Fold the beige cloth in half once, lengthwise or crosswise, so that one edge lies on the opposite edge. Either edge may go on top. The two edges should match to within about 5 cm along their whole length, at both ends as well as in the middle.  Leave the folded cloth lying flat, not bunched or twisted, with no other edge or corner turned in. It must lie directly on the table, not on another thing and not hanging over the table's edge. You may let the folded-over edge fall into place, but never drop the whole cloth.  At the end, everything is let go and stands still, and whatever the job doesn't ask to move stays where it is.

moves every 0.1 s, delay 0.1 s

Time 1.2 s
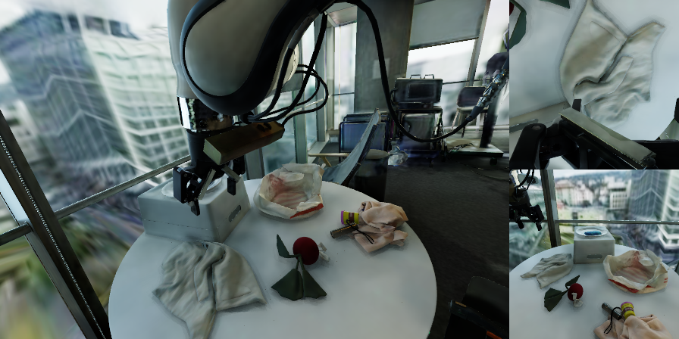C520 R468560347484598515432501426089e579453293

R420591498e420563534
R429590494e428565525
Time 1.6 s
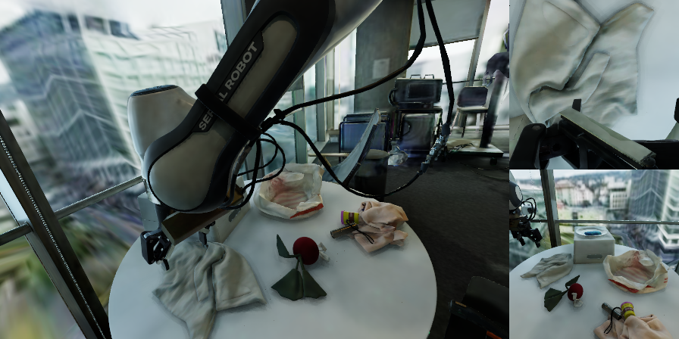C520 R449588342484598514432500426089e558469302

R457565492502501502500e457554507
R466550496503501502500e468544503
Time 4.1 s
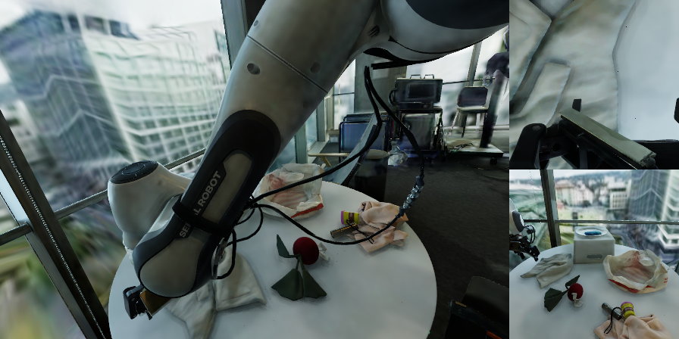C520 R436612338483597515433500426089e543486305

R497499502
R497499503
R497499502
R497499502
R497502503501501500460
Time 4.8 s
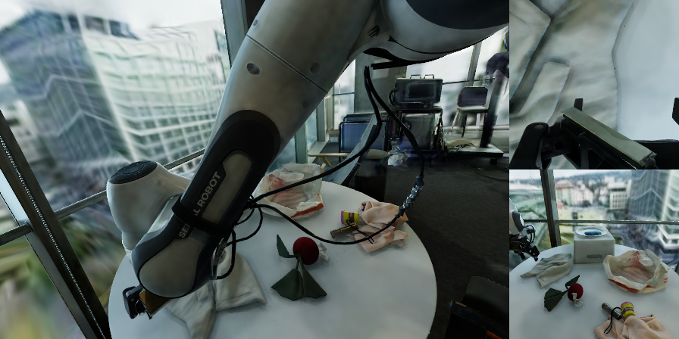C520 R436612338483597515432500426082e543487305

R496508505501501500460
R495509505501501500468
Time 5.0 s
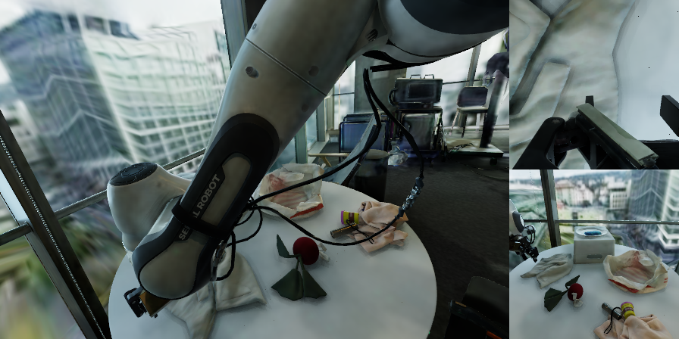C520 R436612338483597516432500426063e543487305

R495507505501501501478
R494507505501500501487
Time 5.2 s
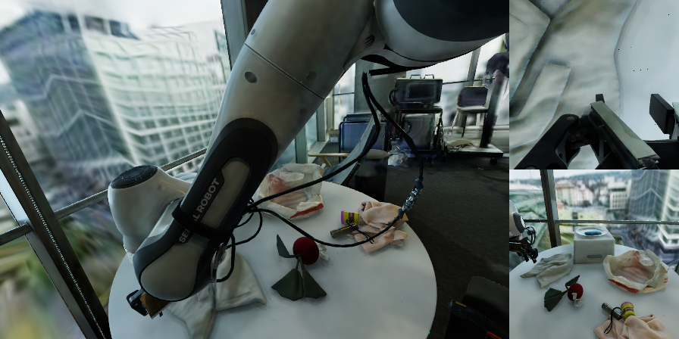C520 R435614339483597516432500427045e542488305

R494508505
R494507504
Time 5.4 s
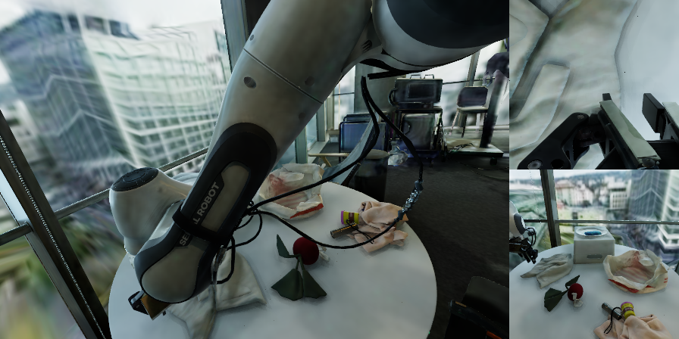C520 R435615339483597516432500427036e542489305

R494507505
R494508505
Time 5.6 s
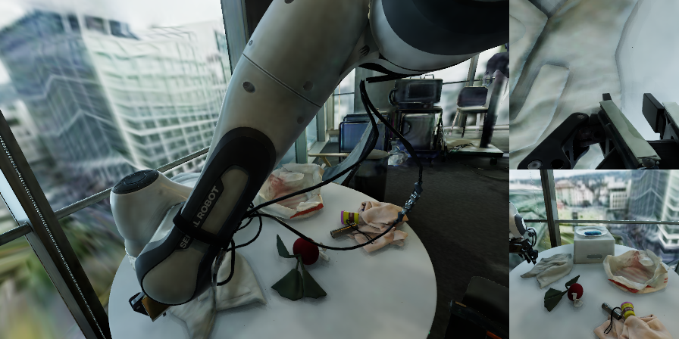C520 R435616339483597516432500427036e541490306

R495507505
R495507504
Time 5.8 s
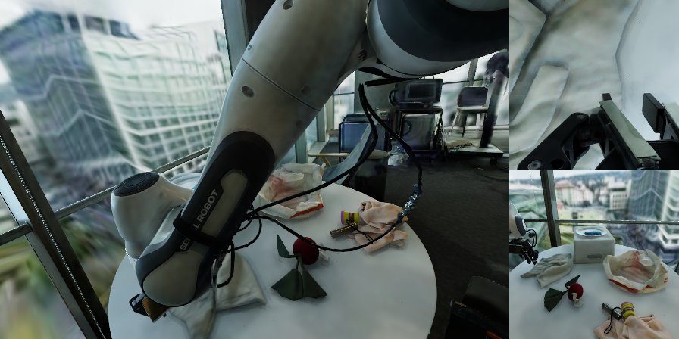C520 R435617339483597516432500427036e541491306

R496508504
R496507503
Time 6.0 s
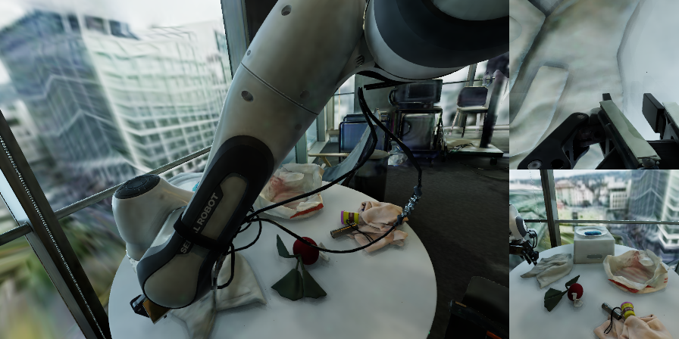C520 R434618340483597516432500427036e541492306

R496508503
R496509503
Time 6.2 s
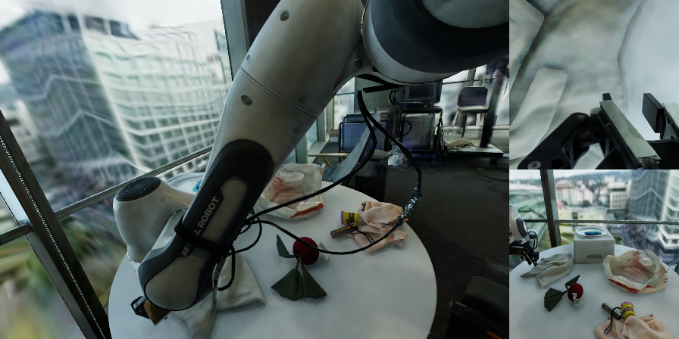C520 R434619340483597516432500427036e540493306

R496508503
R496508503
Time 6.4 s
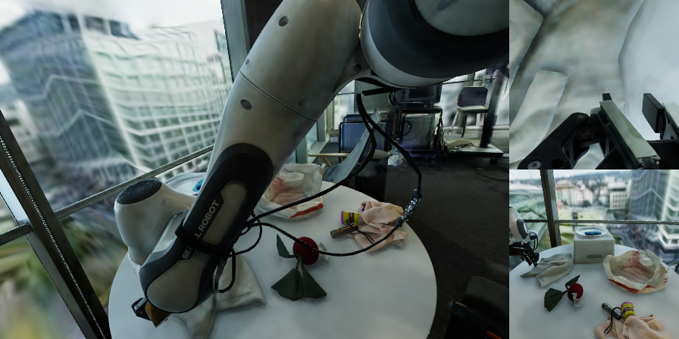C520 R434621340483597515432500427036e540493306

R496509503
R496508503
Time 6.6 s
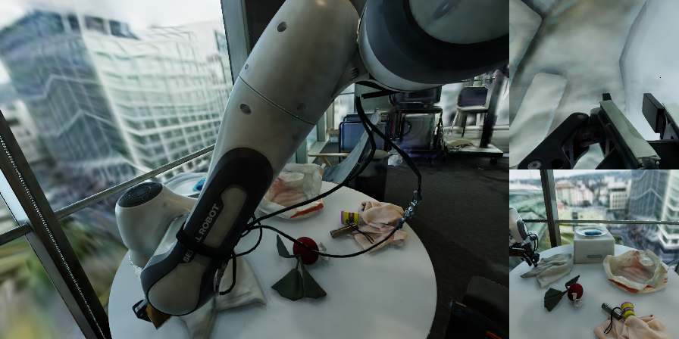C520 R434622340483597515432500426036e540494306

R497510503
R498512502
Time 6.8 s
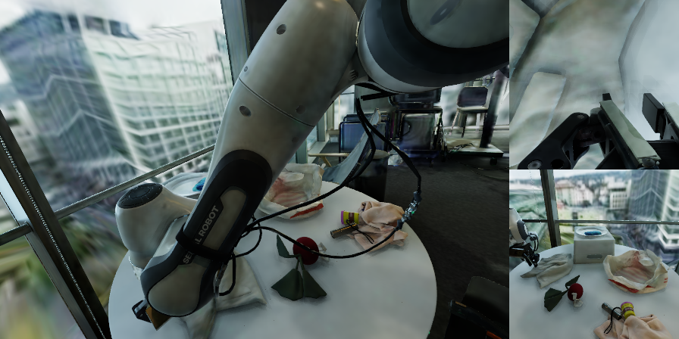C520 R434622340483597516432500426036e539495306

R498513502
R499512502501501500464
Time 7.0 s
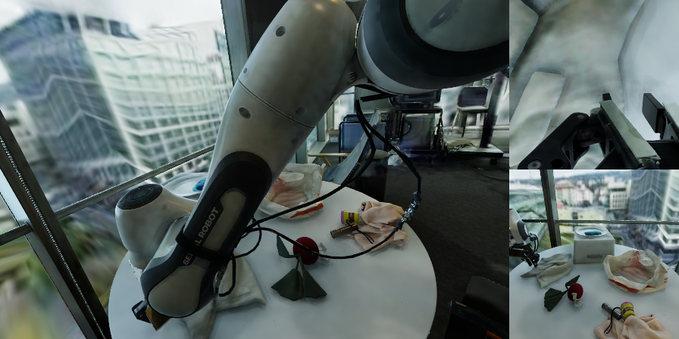C520 R434622340482597516432500426036e539495306

R500500500500500500464
R500500500500500500467
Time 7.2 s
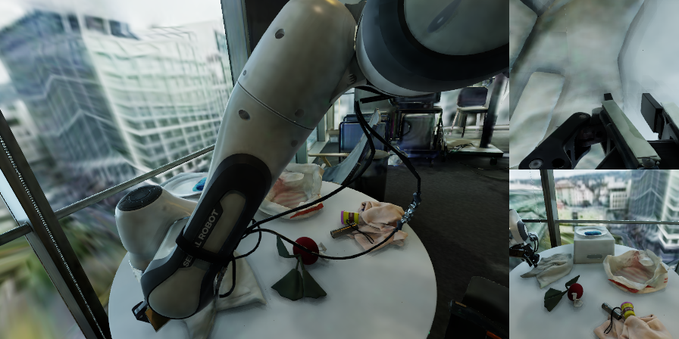C520 R433623340482597516432500426029e539495306

R500500499500500500476
R501500499500500500485
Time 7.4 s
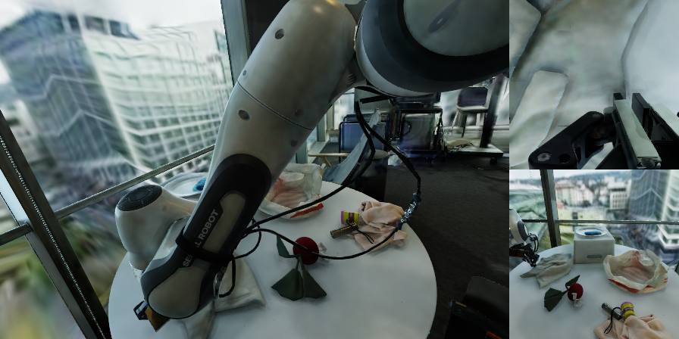C520 R433623340482597516432500426012e539495306

R501501499500500500491
R501501499500500500491
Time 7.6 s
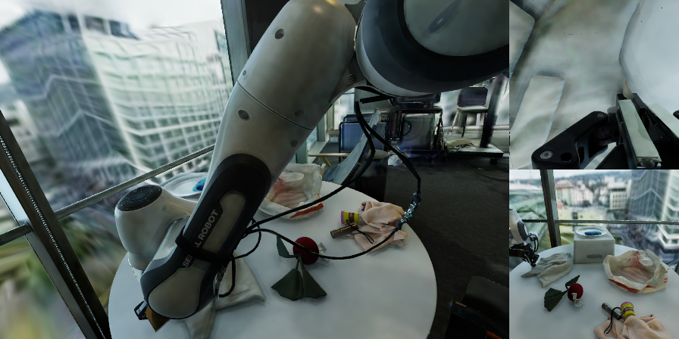C520 R433623340482597516432500426009e539495306

R501501500500500500491
R501493499
R501486499
R501473498499500501491
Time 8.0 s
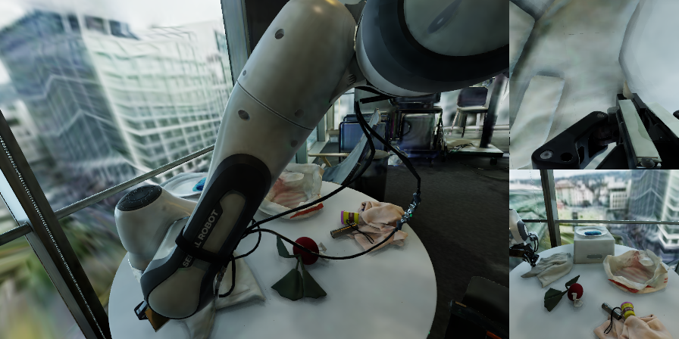C520 R433623340482597516432500426009e539495306

R501461497497500502491
R504449496493500505491
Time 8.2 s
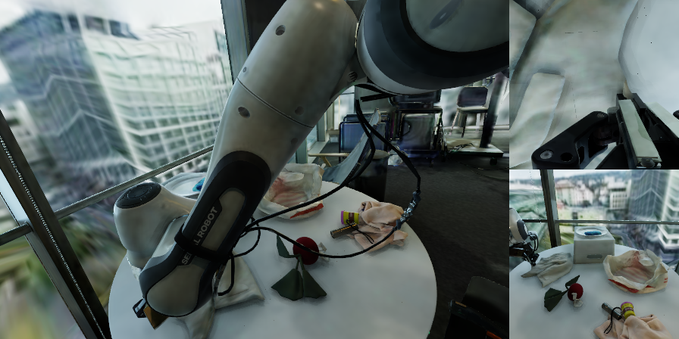C520 R432620340481597517432499426009e539494306

R510442495489500507491
R520441500487499509491
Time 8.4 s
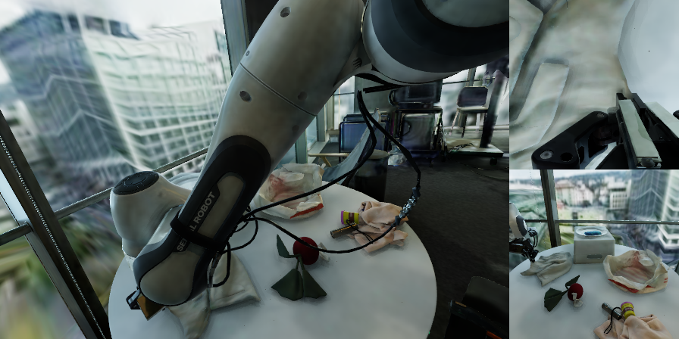C520 R430614340478596515432496427009e541491307

R527441505486499511491
R536449512485498512491
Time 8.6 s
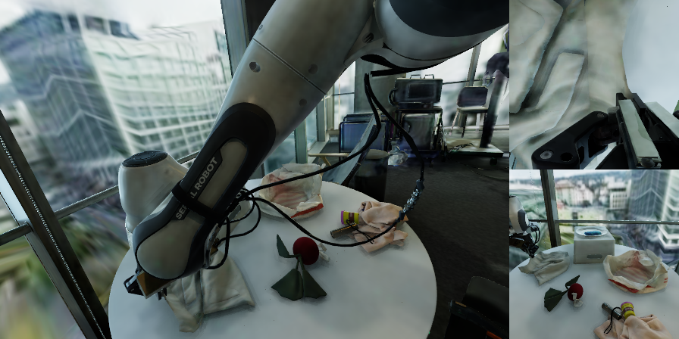C520 R431606341473596509432488428009e546486310

R543456517485498512491
R546468521487498512491
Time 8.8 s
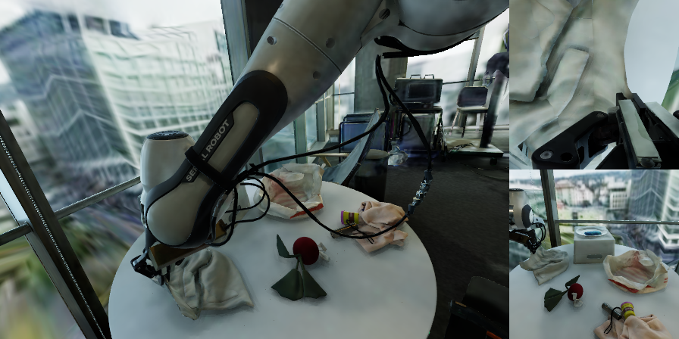C520 R434599345467594502433478429009e553481315

R547477523488498511491
R540484517490498510491
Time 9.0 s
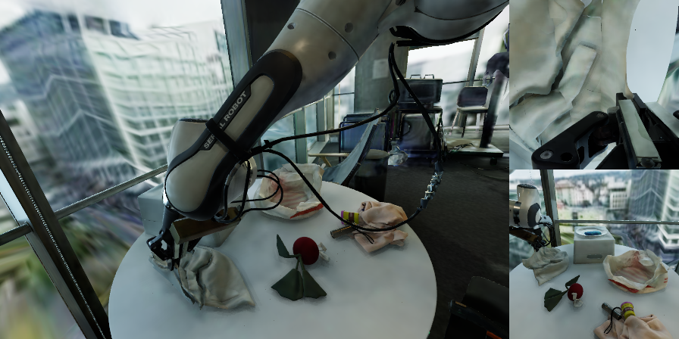C520 R440594350462592495434469431009e560478320

R538490517491498510491
R536494518491498510491
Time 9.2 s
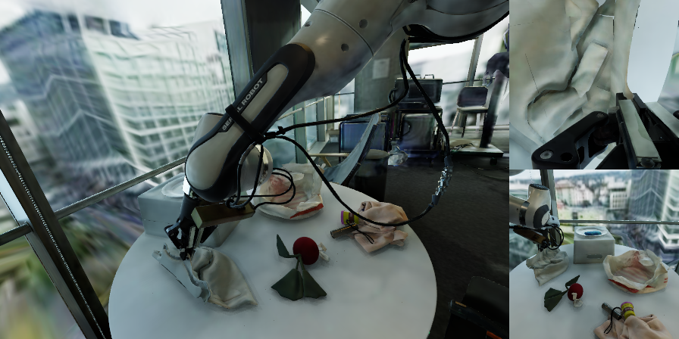C520 R445593355457590491436463433009e567477325

R530496515492498509491
R529503518491498510491
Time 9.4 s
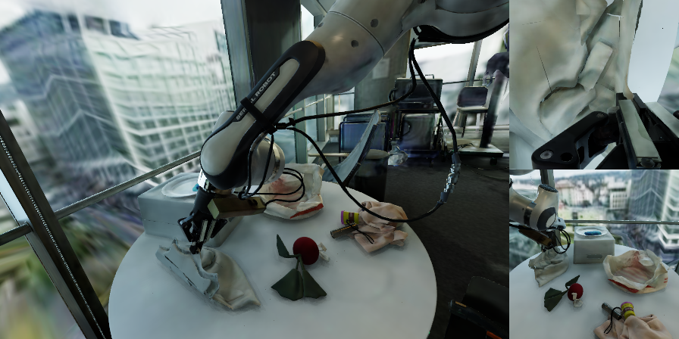C520 R451592358454588487438458434009e572477329

R527508519491499511491
R521508515492499510491
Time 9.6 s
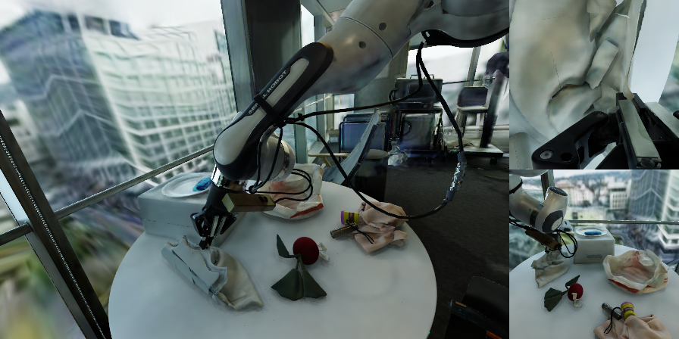C520 R456593362451586483439453436009e577478334

R518510514492499510491
R513509511493499510491
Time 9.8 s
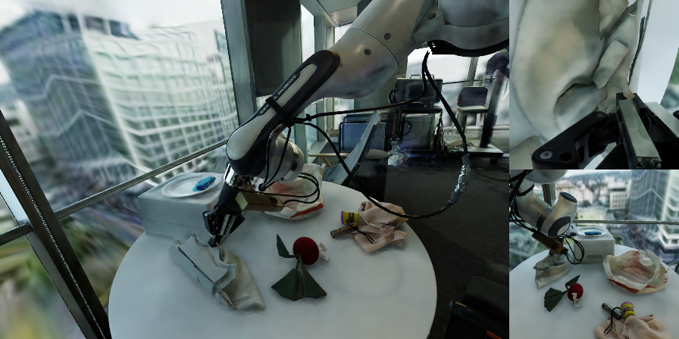C520 R460596366448583480441448438009e582481338

R510508508493499510491
R506505505495499508491
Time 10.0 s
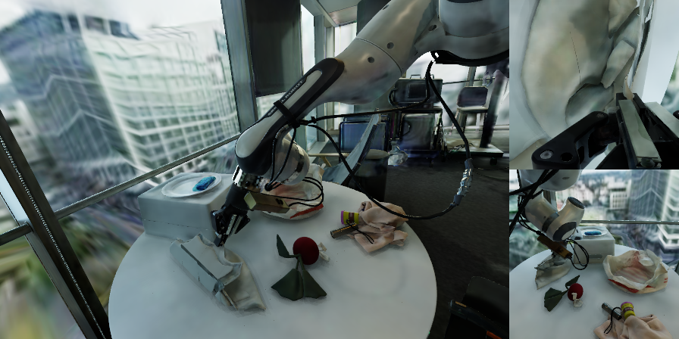C520 R462598368445581477443444440009e586484342

R505506504497499506491
R503505502498499504491
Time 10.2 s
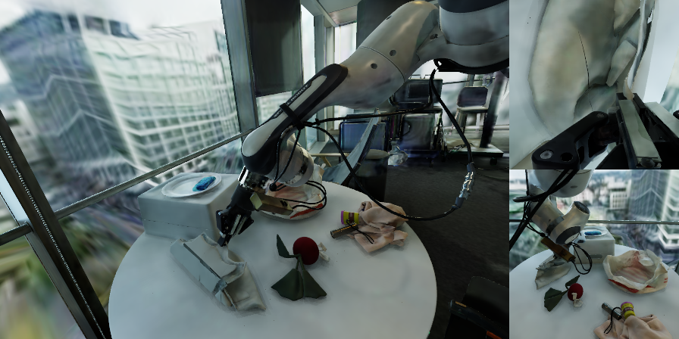C520 R464599370443579476444441441009e589486344

R502504502498498504491
R502503502499498504491
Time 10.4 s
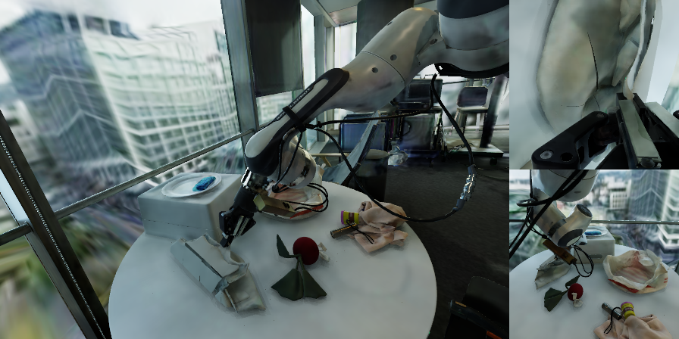C520 R465601370443578475444441442009e590488345

R502502502499498504491
R502503502499499503491
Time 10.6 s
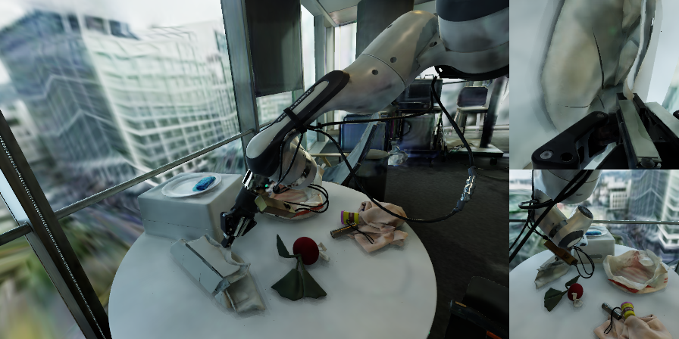C520 R466602371442578475445440442009e590488346

R501504502499499503491
R501503503
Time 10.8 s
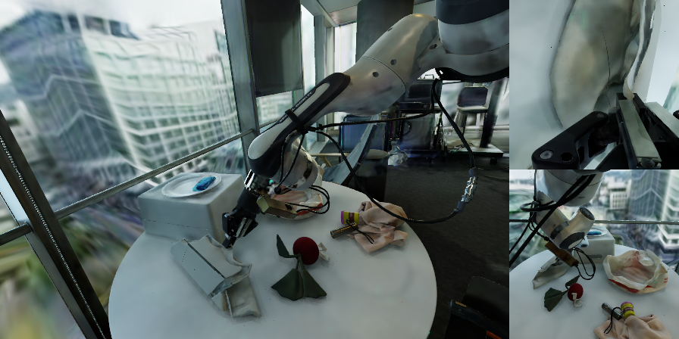C520 R467603371442577474445440442009e591489347

R500501503
R500498504
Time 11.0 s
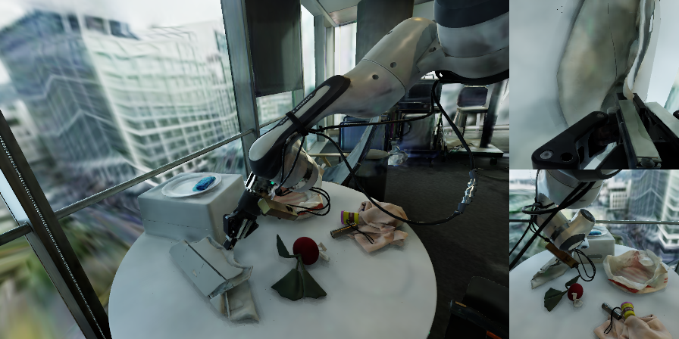C520 R467604371442577474445439442009e591490347

R499497503
R499496503
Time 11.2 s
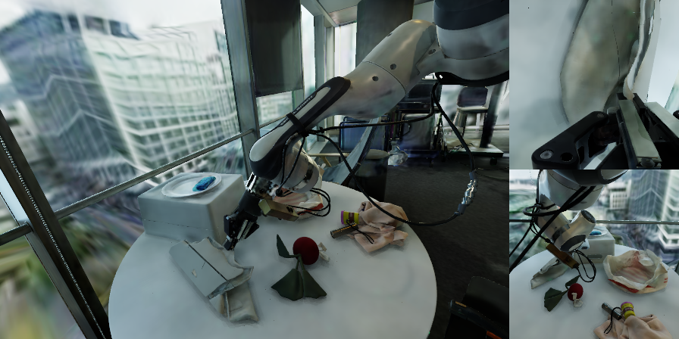C520 R467605371442577473446439443009e591491347

R498495502
R498495502
R498495502
R498495502
R498495502
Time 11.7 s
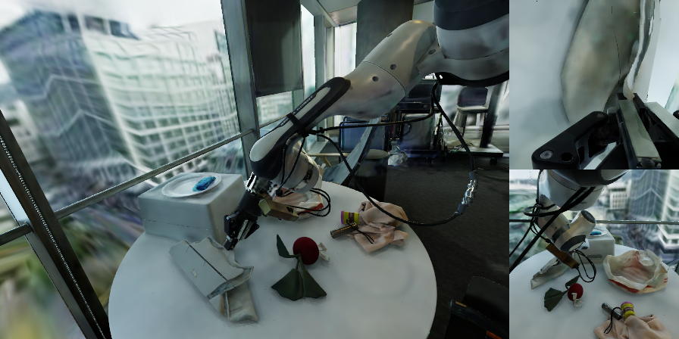C520 R467605371442577473446439442009e591491347

R498495502
R499496501
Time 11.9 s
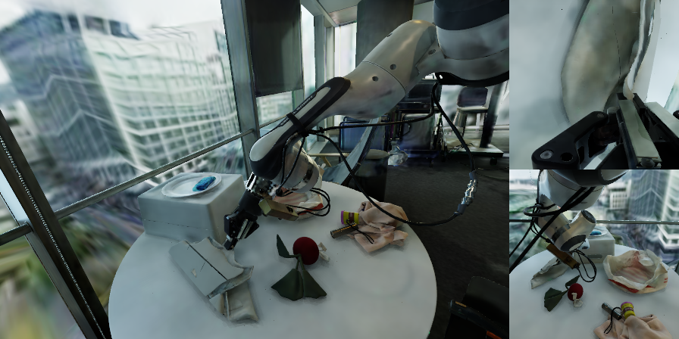C520 R467604372441577474446439442009e591491347

R499497500
R499498500
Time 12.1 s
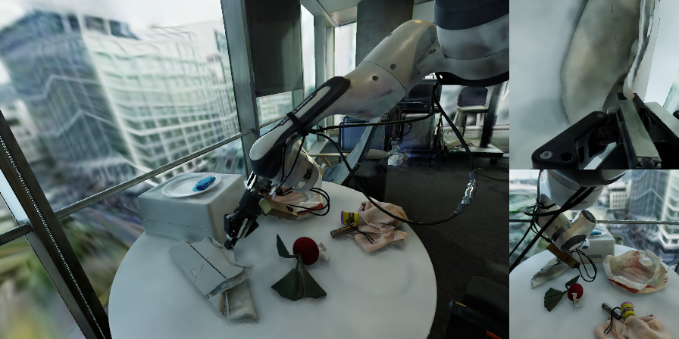C520 R467604372441576474447439441009e592491347

hold
hold
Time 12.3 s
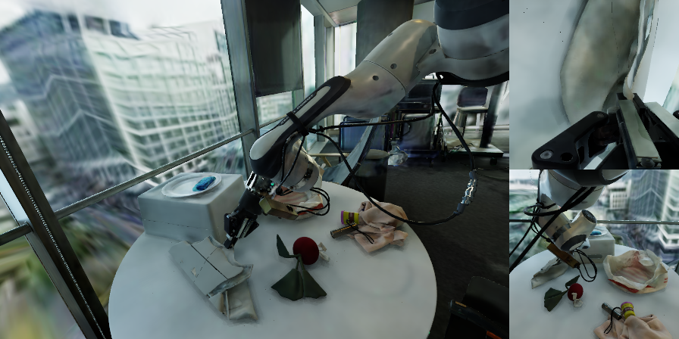C520 R467604372441576474447439441009e592491347

hold
hold
hold
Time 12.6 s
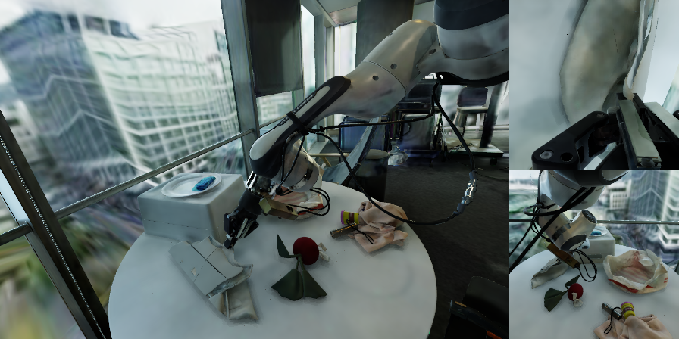C520 R467604372441576474447439442009e592491348

R500499500500500500527
R501499500500500500527
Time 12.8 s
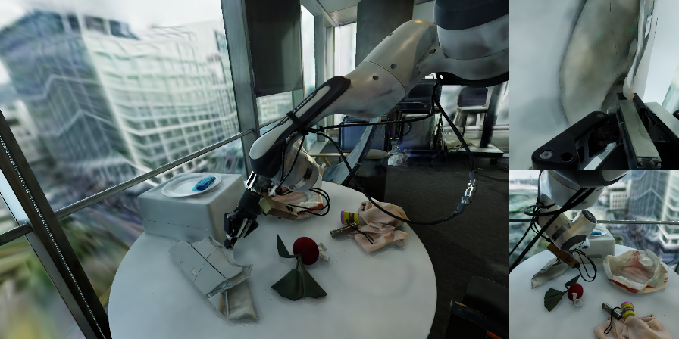C520 R467604372441576473447438442009e592491348

R503496502501500499526
R505493504501500499517
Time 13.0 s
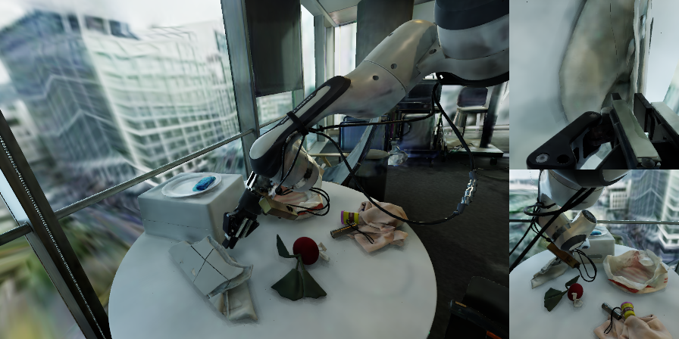C520 R467603372440576473447438442023e592491348

R508481507504500496509
R511470509507500493500
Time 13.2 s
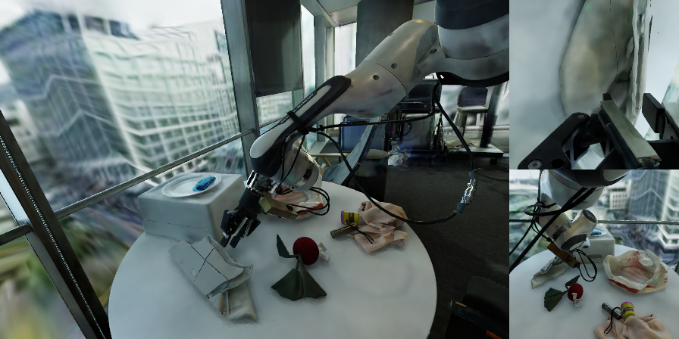C520 R467603373440576474447438442036e592491347

R514455508511499488500
R516444506513500484500
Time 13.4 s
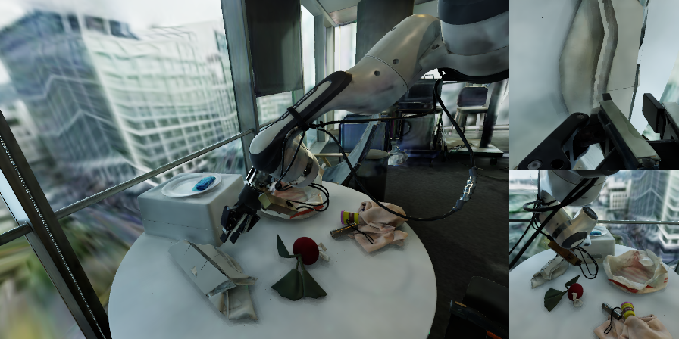C520 R466599375440576476447440440036e592488346

R517440501513500482500
R519442499514500481500
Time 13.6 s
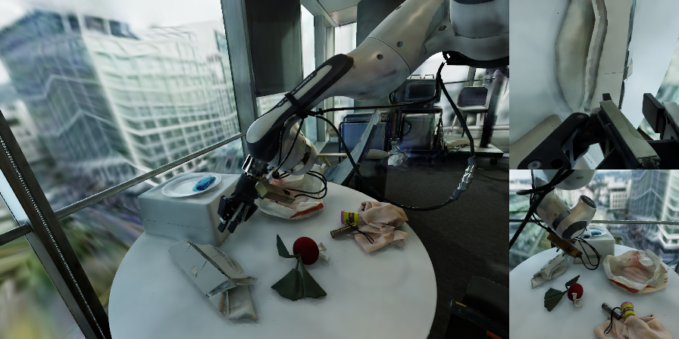C520 R466591376443579479446444437036e591482342

R521461499511501484500
R522480500508502487500
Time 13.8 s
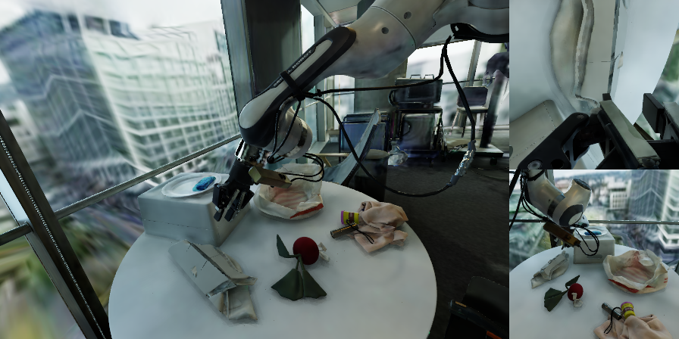C520 R465582376447583483443451434036e589474336

R521497501505502490500
R519506501503502492500
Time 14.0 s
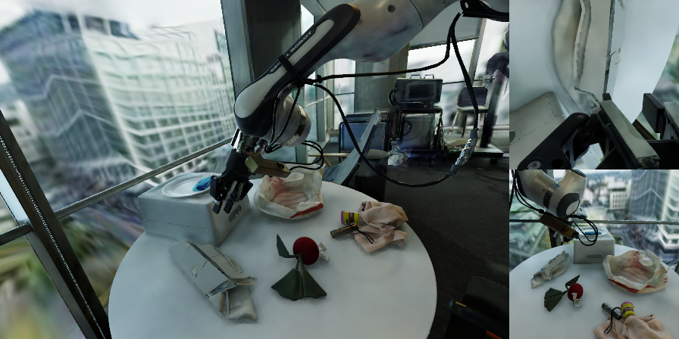C520 R466577376450586486442455432036e589470331

R516508501502501493500
R514506500502501494500
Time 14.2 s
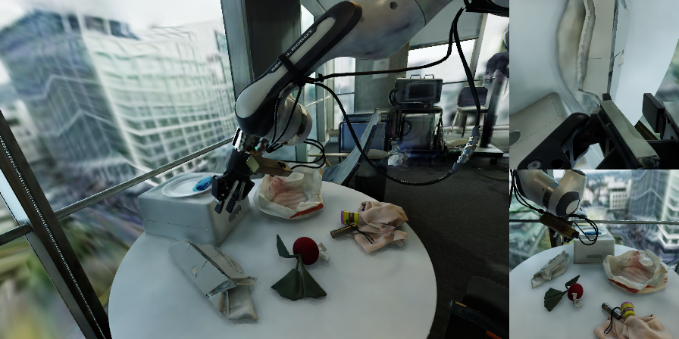C520 R468578376451586487441456432036e589469331

R511503500502501494500
R511502499502501494500
